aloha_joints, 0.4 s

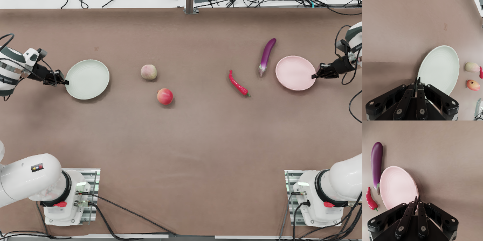R joints -3 27 -16 -123 51 134 -48, 524 -621 35, 9 44 -90, -18 -88 -45, 6. L joints 23 28 -1 -125 -42 134 47, 505 623 30, 8 -50 -86, 14 -85 51, 5. Camera -44 29 1042, 32 1 -95, 0 -100 -1
[0.399, 0.485, -0.012, -2.174, -0.739, 2.344, 0.818, 0.05, -0.049, 0.478, -0.279, -2.147, 0.882, 2.340, -0.836, 0.06]

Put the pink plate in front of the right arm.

[0.398, 0.478, -0.012, -2.179, -0.737, 2.343, 0.814, 0.00, -0.045, 0.471, -0.285, -2.155, 0.874, 2.338, -0.835, 0.00]
